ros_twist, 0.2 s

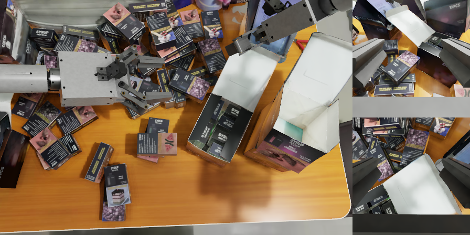R 675 -249 190, 20 39 -90, 54 -81 -23, 72. L 592 -74 187, 16 -90 -40, -98 -18 1, 65. Camera 353 -82 728, 28 -3 -96, -2 -100 2

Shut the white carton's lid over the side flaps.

right_twist: {linear: {x: 0.060, y: -0.007, z: -0.006}, angular: {x: 0.12, y: -0.03, z: -0.13}}
right_gripper: {position: 0.073}
left_twist: {linear: {x: 0.000, y: 0.000, z: 0.000}, angular: {x: 0.00, y: 0.00, z: 0.00}}
left_gripper: {position: 0.066}
